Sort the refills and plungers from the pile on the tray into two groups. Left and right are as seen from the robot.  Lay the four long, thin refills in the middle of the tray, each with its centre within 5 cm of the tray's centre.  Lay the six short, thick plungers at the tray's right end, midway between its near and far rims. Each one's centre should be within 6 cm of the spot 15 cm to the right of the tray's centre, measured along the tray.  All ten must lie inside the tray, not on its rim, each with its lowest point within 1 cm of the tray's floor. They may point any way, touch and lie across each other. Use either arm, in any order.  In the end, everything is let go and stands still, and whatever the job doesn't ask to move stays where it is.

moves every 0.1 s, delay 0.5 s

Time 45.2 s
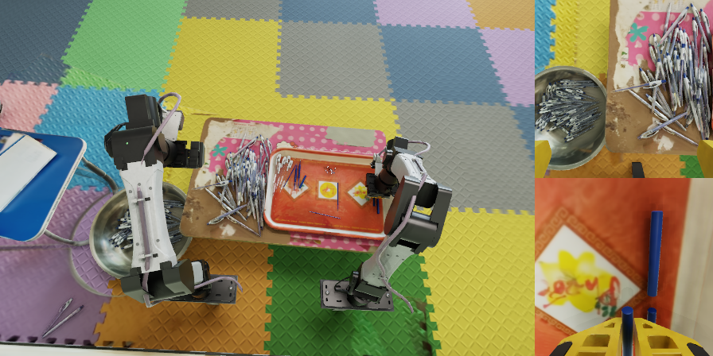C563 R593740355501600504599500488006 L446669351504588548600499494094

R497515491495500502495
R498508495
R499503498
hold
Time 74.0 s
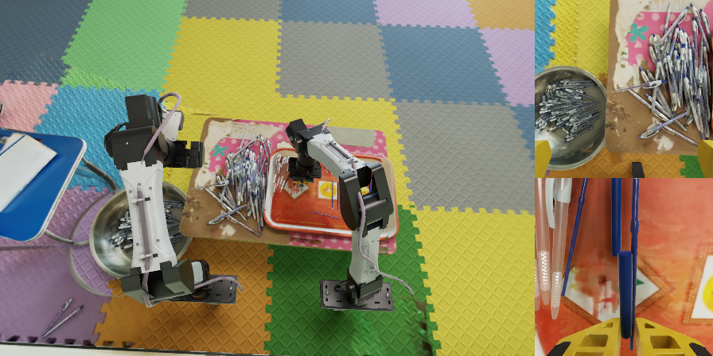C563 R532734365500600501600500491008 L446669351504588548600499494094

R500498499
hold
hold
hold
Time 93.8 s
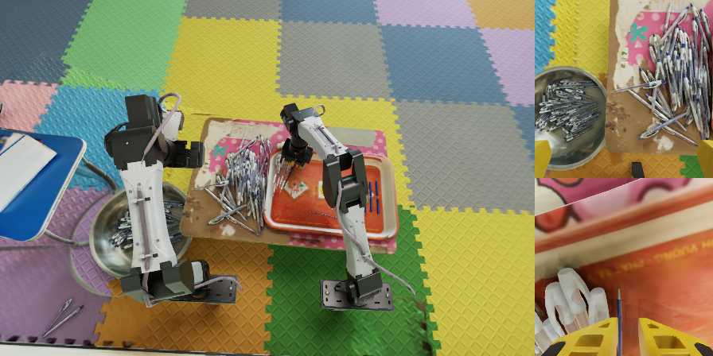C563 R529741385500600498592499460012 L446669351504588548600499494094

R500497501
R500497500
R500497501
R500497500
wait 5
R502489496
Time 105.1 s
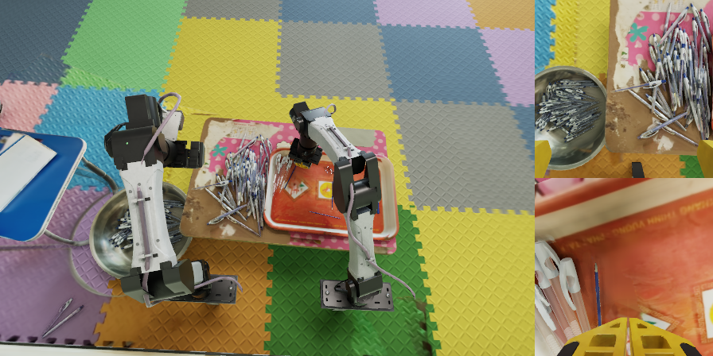C563 R534733380499600500592501460000 L446669351504588548600499494094

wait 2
R493502497500501500514
R487502495499502500510
R489501496500502500506
R487505499
R488509500
R489512501
R490514501498501499500
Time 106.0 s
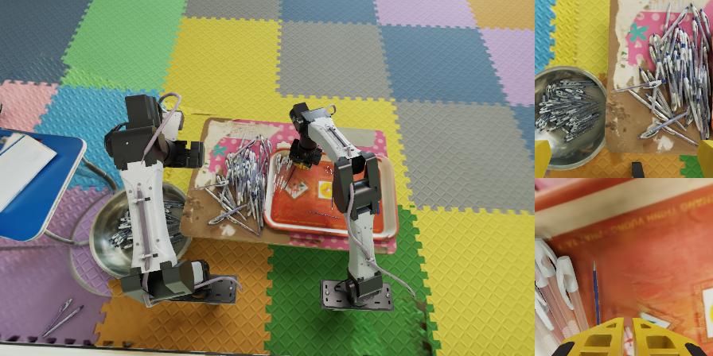C563 R534734379499600499591500459011 L446669351504588548600499494094

R491516500497501499500
R490518501497501499500
R489517502
R489514504
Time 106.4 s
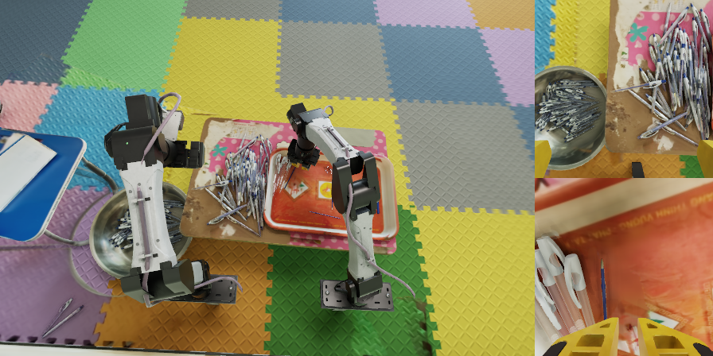C563 R532734380499600501591502459011 L446669351504588548600499494094

R490511504
R491509505
R491507504
R491507504
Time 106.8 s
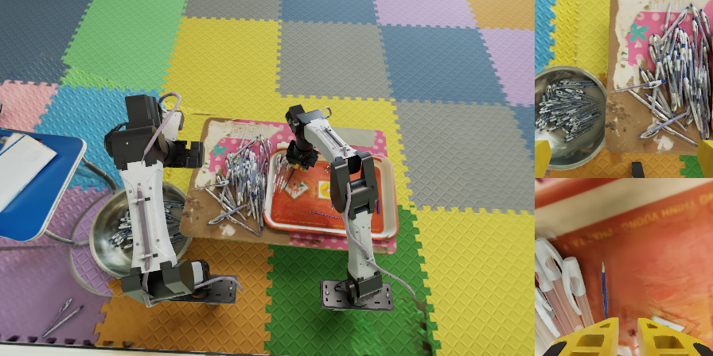C563 R531737379499600498591500458011 L446669351504588548600499494094

R491508504
R491507504
R493507502
R496503502
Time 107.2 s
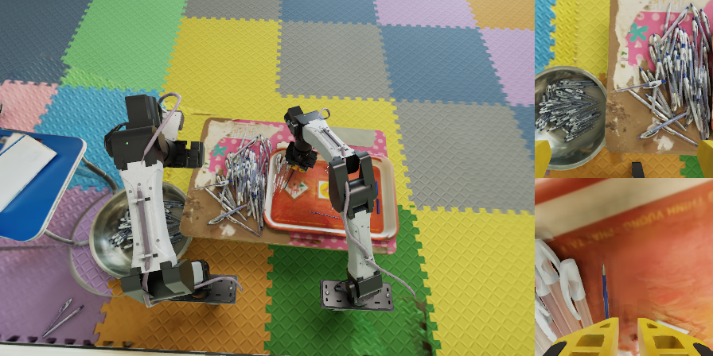C563 R531738379499600498591500458011 L446669351504588548600499494094

R499501502
hold
hold
hold
R499503502501501500500
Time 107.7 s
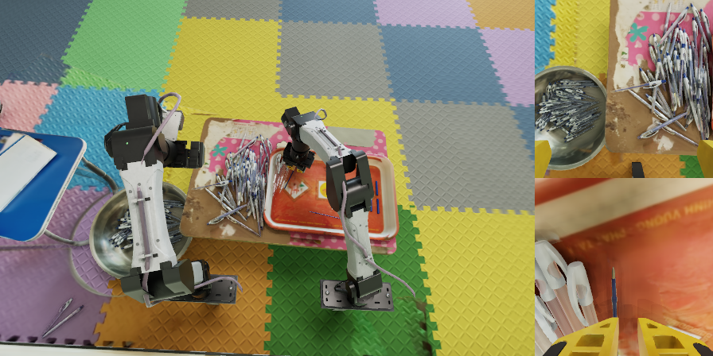C563 R529740380500600498591499458011 L446669351504588548600499494094

R499506504
R499509502
R500511501
R499513502
R500516501
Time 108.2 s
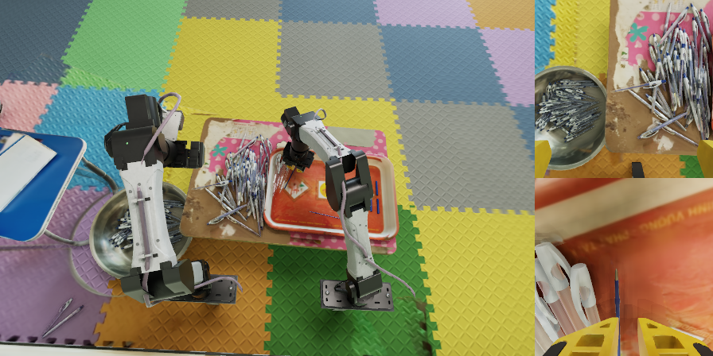C563 R528740381499600499591500458011 L446669351504588548600499494094

R501517499498499499500
R502516495497499498500
R502514494496499498490
R503513494496499498490
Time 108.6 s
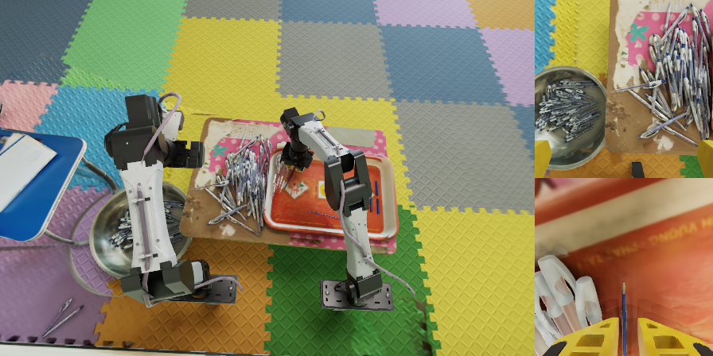C563 R528743382499600500590501457011 L446669351504588548600499494094

R502513495497499499500
R501513494497499499500
R501513494497499499500
R503494491
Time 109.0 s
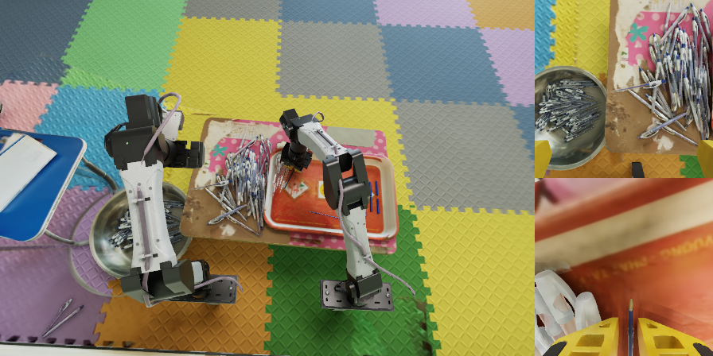C563 R528744383500600501590501457002 L446669351504588548600499494094

R504475489499499500499
R515466482
R524458477
R522461482503500501499
R516469493504500501499
R511481497
R510488495
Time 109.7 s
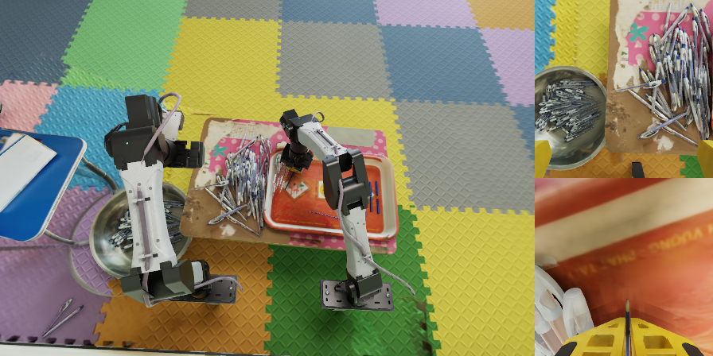C563 R529744380500600497590498457002 L446669351504588548600499494094

R509488495
R510487496
R508487498
R505488500
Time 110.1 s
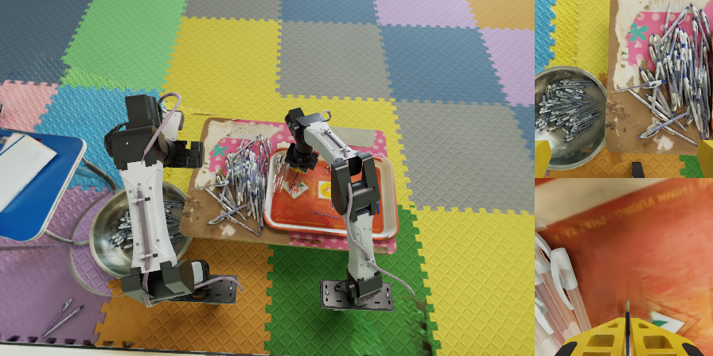C563 R531737377499600499590500457002 L446669351504588548600499494094

R502494500
hold
R501502499
R501502499
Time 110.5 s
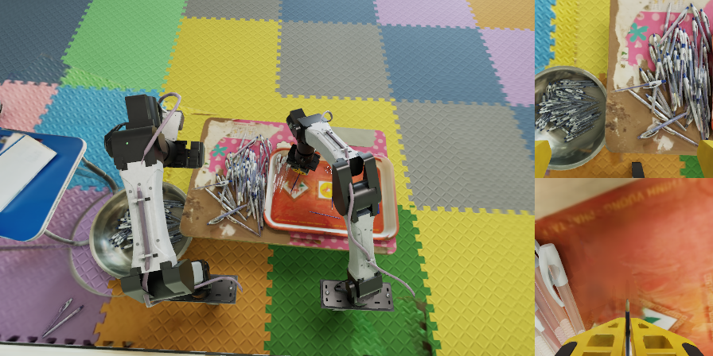C563 R533735376499600499590500457002 L446669351504588548600499494094

R501502499
hold
hold
hold
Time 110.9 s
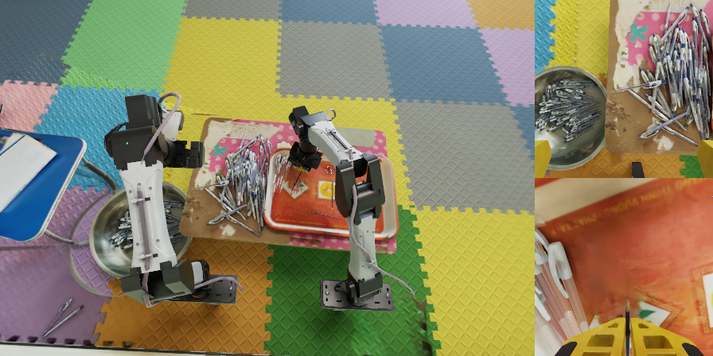C563 R533733376499600500591501458002 L446669351504588548600499494094

R514501495500492500499
R528501490500485500499
R538503489500482500499
R538503492502481501499
R532505493502482501499
R526506493501484501499
R515503497502488501499
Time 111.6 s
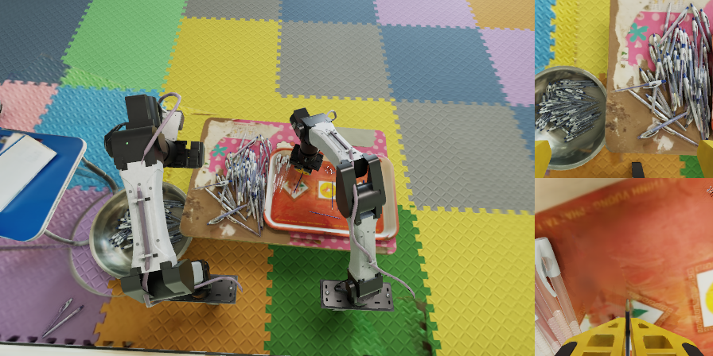C563 R538735373500600497592499462002 L446669351504588548600499494094

R508505499502491501499
R505507501502493501499
R505509501502494501499
R505509501501496500499
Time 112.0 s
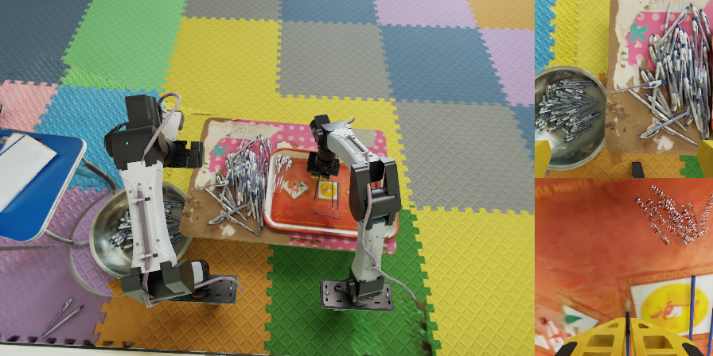C563 R550738369500600497597499476002 L446669351504588548600499494094

R504508500501496500499
R503507501501497501499
R504508501501497501499
R504508502
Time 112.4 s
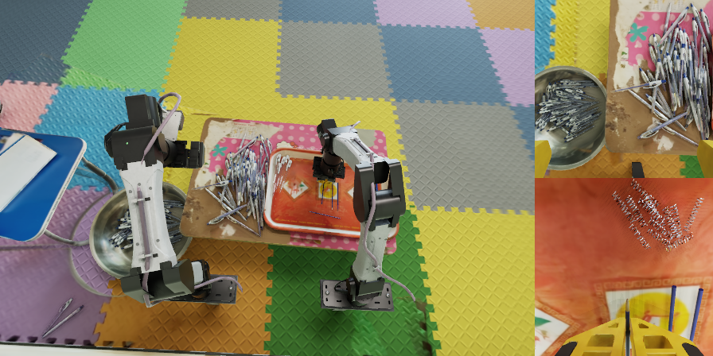C563 R553741368500600498599500484002 L446669351504588548600499494094

R503507501
R501505501
R500503502
R499502502
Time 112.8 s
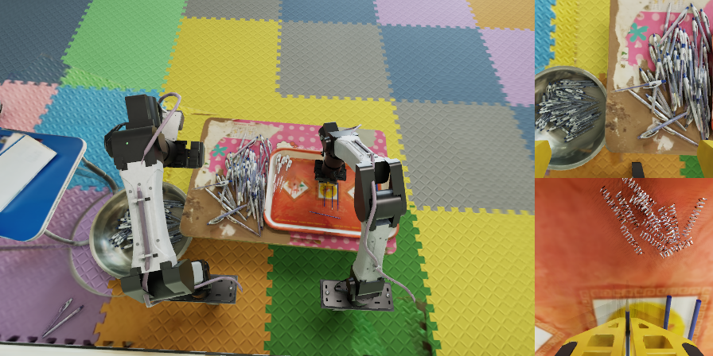C563 R555743367500600498599500487002 L446669351504588548600499494094

R499502502
R499502502
R499502502
R499502502
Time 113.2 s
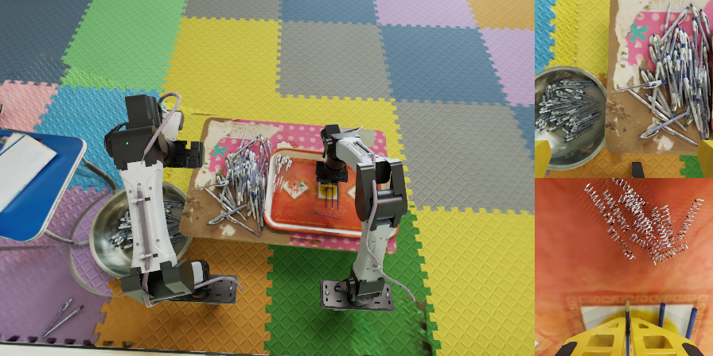C563 R556744367500600498599500488002 L446669351504588548600499494094

R499502502
R499502501
hold
hold
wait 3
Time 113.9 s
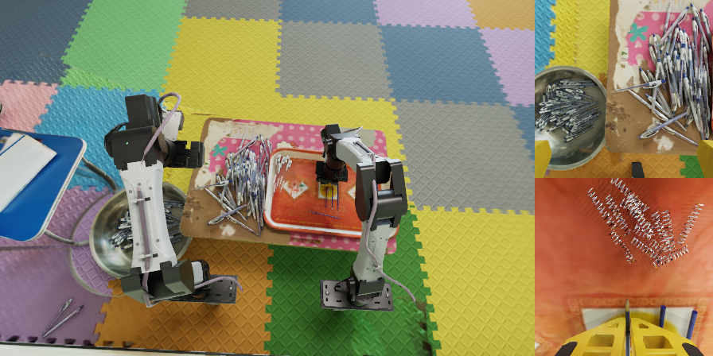C563 R555744367500600499599500488002 L446669351504588548600499494094

hold
R500501499499499500514
R500500499499499500512
R503478496499499500508
R505457493
R511458488
R515463490509500501500
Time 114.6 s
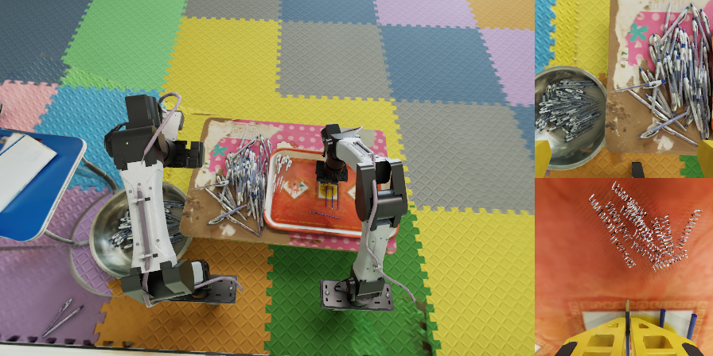C563 R556744368500600500599500488005 L446669351504588548600499494094

R517477482507500501500
R518490472
R519494469
R517492472
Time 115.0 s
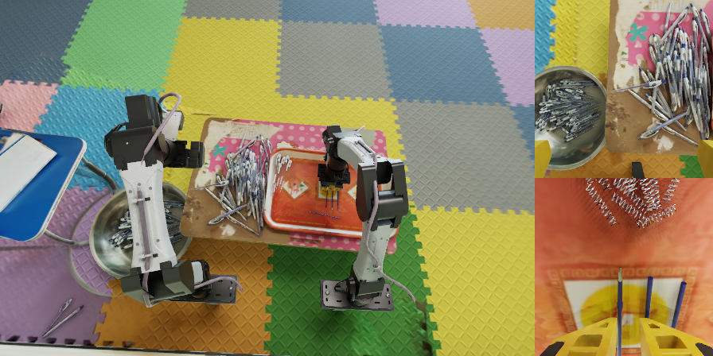C563 R558740363500600493599499489013 L446669351504588548600499494094

R518490474503499500500
R519491472503499500500
R518492474503499500500
R518493473503499500500
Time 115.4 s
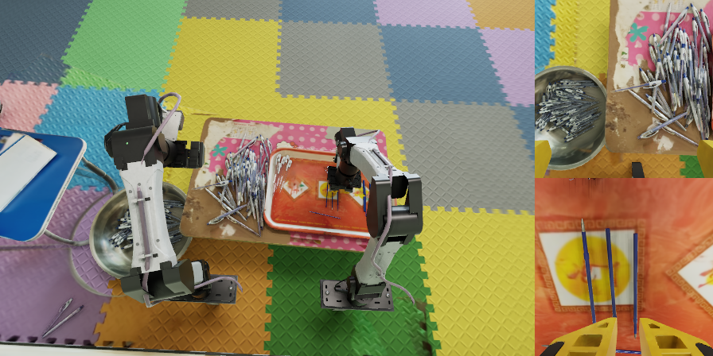C563 R564736353500600496599500487013 L446669351504588548600499494094

R518494473503499500500
R518494473503498500500
R518499486503498500500
R516503497503497500500
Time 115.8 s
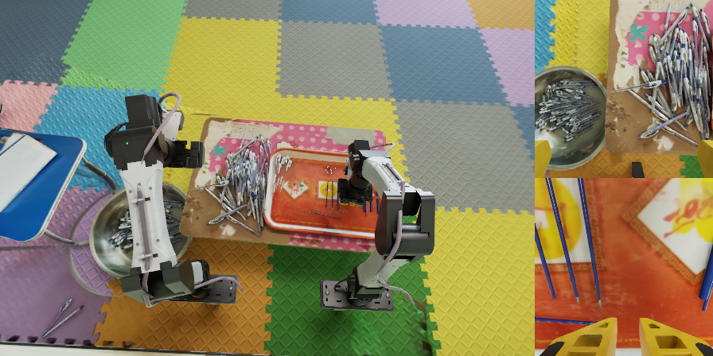C563 R571735343499600496599500486013 L446669351504588548600499494094

R514506502502497500500
R511506501
R509507500
R507507500
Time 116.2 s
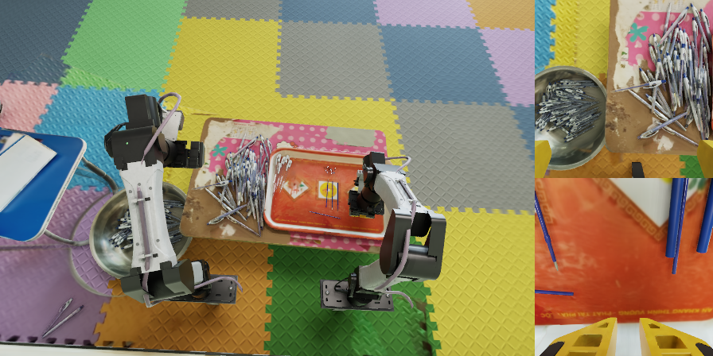C563 R577735334499600498599500484013 L446669351504588548600499494094

R506506500
R506506500
R506506500
R505505499
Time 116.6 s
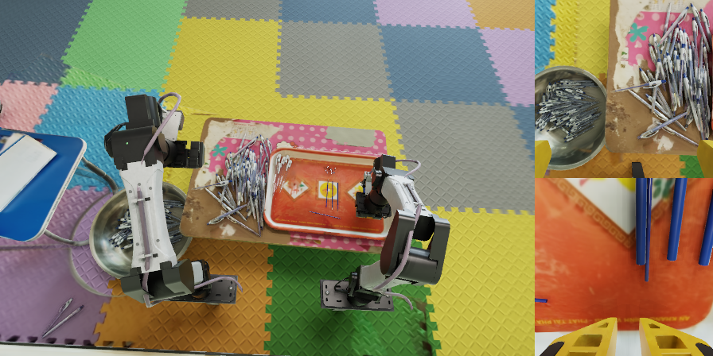C563 R582736335500600500599500486013 L446669351504588548600499494094

R502503499
R500502499
hold
hold
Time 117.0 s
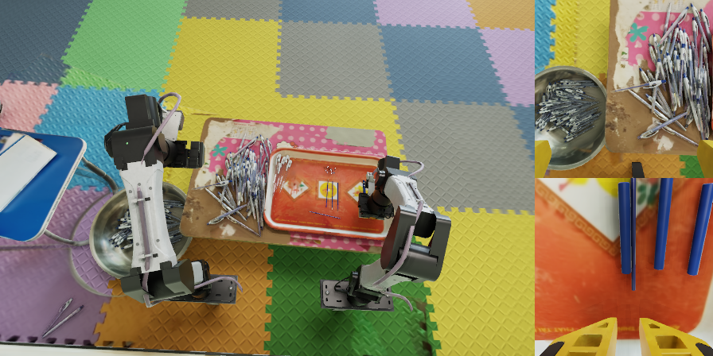C563 R585738336500600500599500486013 L446669351504588548600499494094

hold
hold
hold
hold
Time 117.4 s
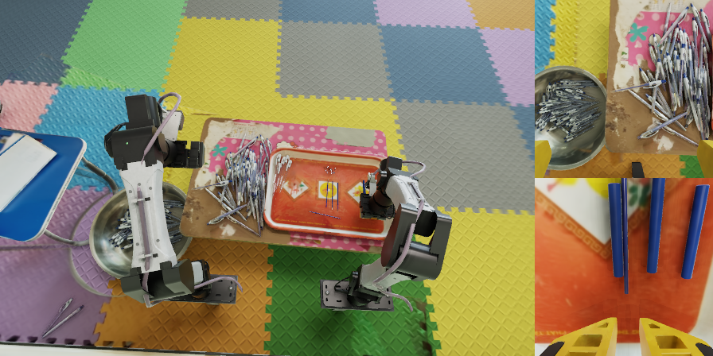C563 R586739336500600500599500487013 L446669351504588548600499494094

hold
R500506504499501500500
R501512508
R501516510
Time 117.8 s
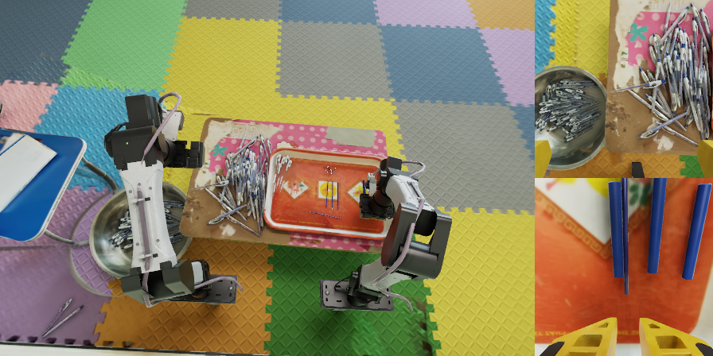C563 R585739335499600499599501487013 L446669351504588548600499494094

R501515510
R500513505498501500500
R499512499496501501500
R499511499496501501493
R499511499496501501493
R497511498497501501500
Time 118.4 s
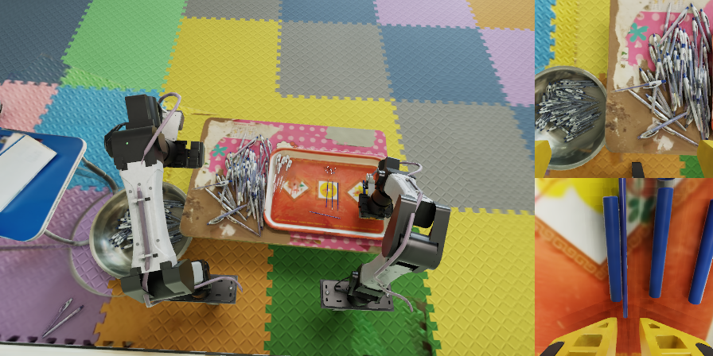C563 R586744338499600499599501487013 L446669351504588548600499494094

R497511497496501502500
R497510497496501502500
R497510497496501502500
R496510497497501501496
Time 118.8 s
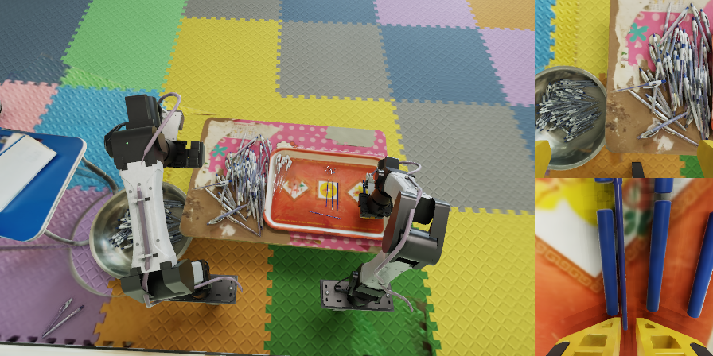C563 R587744339500600498599500487003 L446669351504588548600499494094

R497510497497501501500
R497510496497501502500
R497510496497501502500
R496510496497501501500
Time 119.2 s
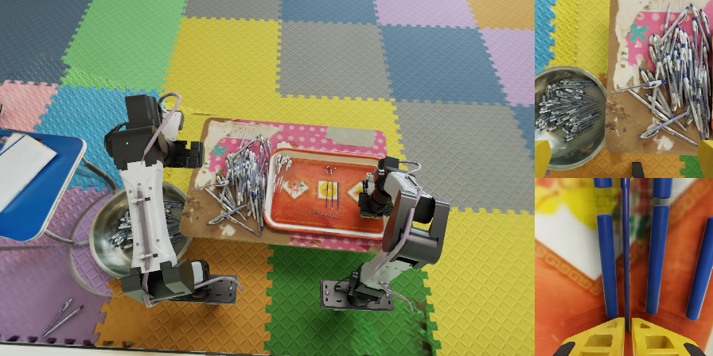C563 R587744339500600498599500487003 L446669351504588548600499494094

R495491491499501501499
R493472485501501500499
R485464484
R481460493506501499499
R484474500505502499499
R490485504504502499499
R496490505503502499499
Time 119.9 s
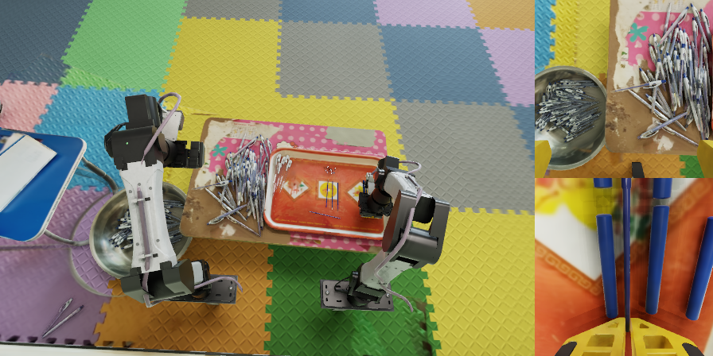C563 R586743335498600494599501487002 L446669351504588548600499494094

R497491505503501499499
R498491505503501499499
R498491506504500499499
R499491506504500499499
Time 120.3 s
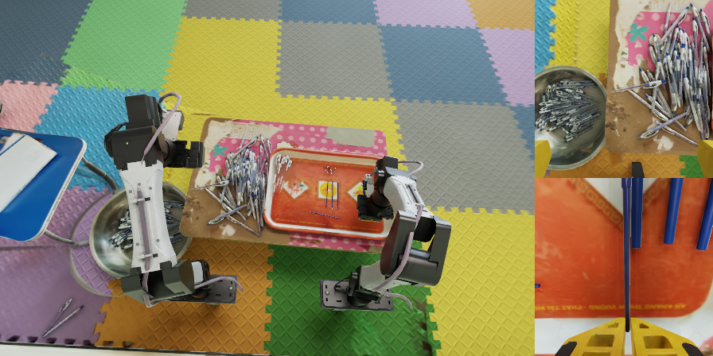C563 R582735332499600497599501486002 L446669351504588548600499494094

R500493506503500499499
R500495505
R500498502
hold
